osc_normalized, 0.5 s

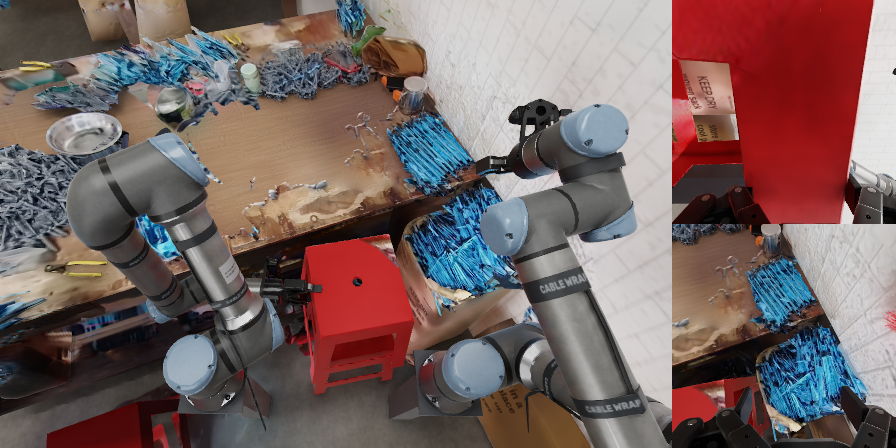R 379 -368 414, 47 -2 -88, 1 -100 3, 87. L 231 35 27, -2 -100 0, 0 0 100, 75. Camera -152 8 1061, 51 -1 -86, 1 -100 2

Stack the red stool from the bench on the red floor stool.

[0.000, 0.000, 0.000, 0.000, 0.000, 0.000, -1.00, -0.002, 0.001, -0.188, 0.000, 0.000, 0.000, 0.20]
